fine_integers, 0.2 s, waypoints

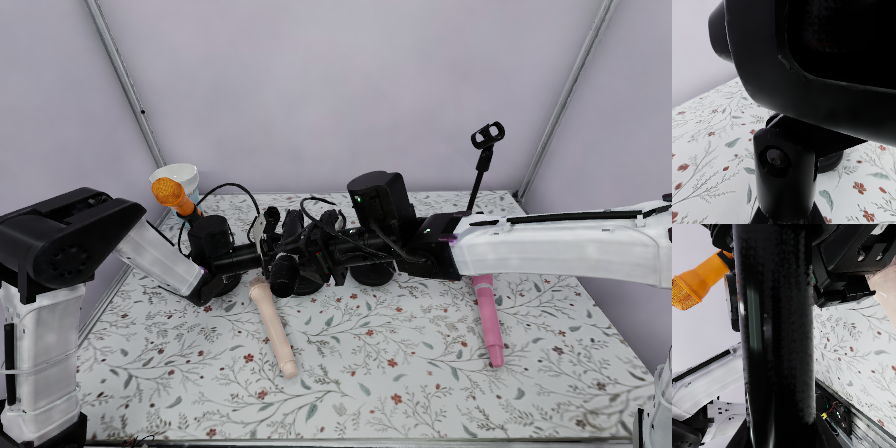R 261 99 215, 18 91 -36, -15 -34 -93, 35. L 397 106 107, 39 -91 -9, -92 -40 1, 16. Camera -91 9 579, 77 2 -64, 2 -100 -1
26081,9878,21485,-19272,2614,-737,3482,39660,10644,10679,15893,-10298,14331,1595

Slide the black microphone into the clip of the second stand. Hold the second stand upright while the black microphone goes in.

27799,9699,23319,-19509,4373,1756,0,39746,10584,10732,15924,-10418,14428,0
